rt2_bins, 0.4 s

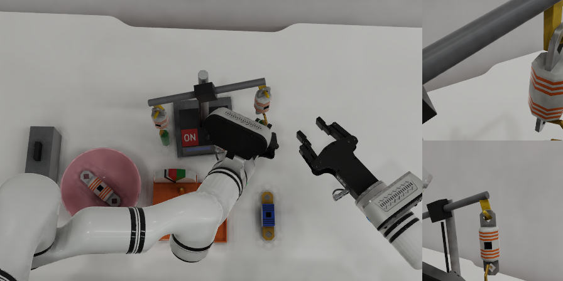R 407 -174 177, 78 60 -18, 61 -80 0, 36. L 432 -90 123, 68 -33 -66, -43 -90 0, 17. Camera 103 -10 1057, 31 1 -95, 3 -100 0

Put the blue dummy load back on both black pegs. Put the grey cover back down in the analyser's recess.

0 128 128 128 128 128 128 103 136 131 118 128 128 128 255
